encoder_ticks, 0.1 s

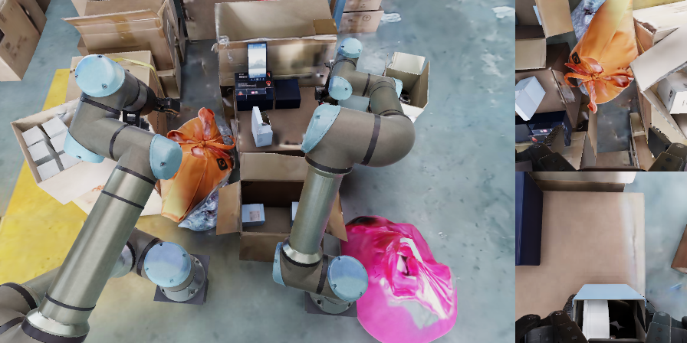R joints 79 -57 83 -123 -87 161, 731 -247 420, 14 2 -99, 15 -99 0, 65. L joints 72 -127 113 -105 -82 -16, 374 307 732, 49 0 -87, 0 100 -1, 88. Camera -178 -3 1403, 49 2 -87, 7 -100 1
2942,1397,2988,645,1056,3881,65,2862,599,3333,858,1118,1869,88

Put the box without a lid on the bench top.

2941,1405,2993,633,1056,3881,88,2862,599,3333,858,1118,1869,88
